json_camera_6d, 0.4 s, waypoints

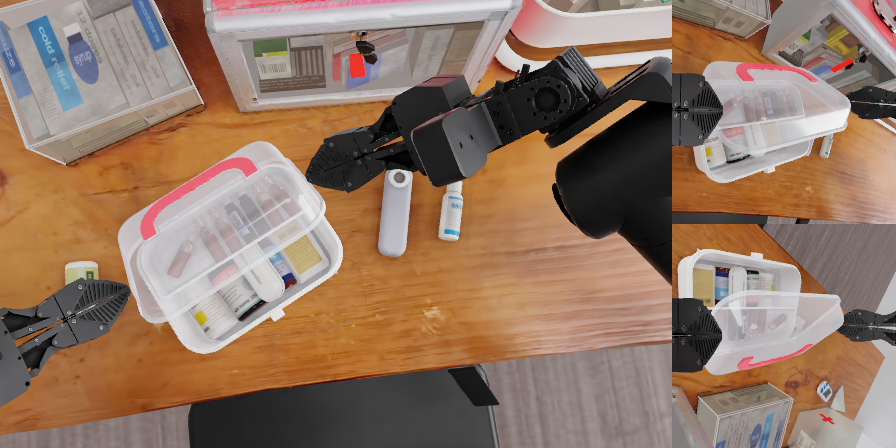R -14 -56 654, -75 25 61, -42 -89 -16, 0. L -229 74 632, 51 -30 81, 44 90 5, 0. Camera 840, 0 -18 -98
{"right": {"position": [-0.014, -0.056, 0.654], "rotation": [-0.507, 0.375, -0.776, -0.420, -0.894, -0.158], "gripper": 0.000}, "left": {"position": [-0.229, 0.074, 0.632], "rotation": [0.740, -0.328, -0.587, 0.439, 0.897, 0.053], "gripper": 0.000}}

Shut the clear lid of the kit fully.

{"right": {"position": [0.007, -0.011, 0.698], "rotation": [-0.420, 0.461, -0.782, -0.490, -0.840, -0.233], "gripper": 0.000}, "left": {"position": [-0.195, 0.122, 0.672], "rotation": [0.773, -0.241, -0.587, 0.421, 0.887, 0.189], "gripper": 0.000}}
